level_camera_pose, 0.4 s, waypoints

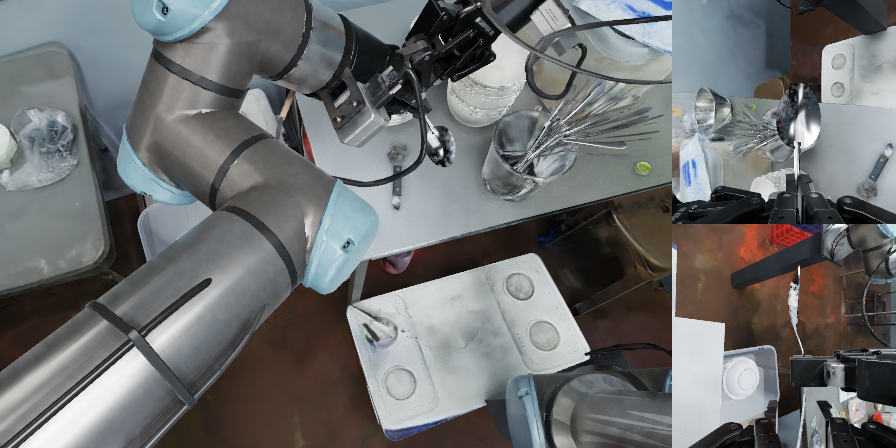R 91 422 371, -67 71 -23, -67 -71 -23, 36. L 99 418 332, 67 71 23, -67 71 -23, 5. Camera 756, 0 92 39, 100 0 0
R523605343433571477433429477036 L525604333567571523433571477005

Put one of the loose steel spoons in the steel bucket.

L525605333567571523433571477000
